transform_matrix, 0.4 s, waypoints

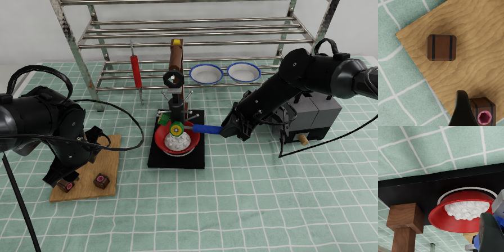R 387 -70 107, 15 52 -84, -96 27 0, 20. L 308 264 80, 22 20 -96, 86 -49 9, 43. Camera 0 29 528, 69 -2 -72, -3 -100 -1
right matrix: -0.231 -0.961 0.149 0.387 -0.806 0.275 0.523 -0.070 -0.544 0.000 -0.839 0.107; gripper: 0.020
left matrix: 0.454 0.865 0.216 0.308 0.846 -0.494 0.200 0.264 0.279 0.092 -0.956 0.080; gripper: 0.043

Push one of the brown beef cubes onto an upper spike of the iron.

right gripper: 0.000
left matrix: 0.441 0.874 0.206 0.287 0.792 -0.487 0.369 0.296 0.423 0.000 -0.906 0.068; gripper: 0.042
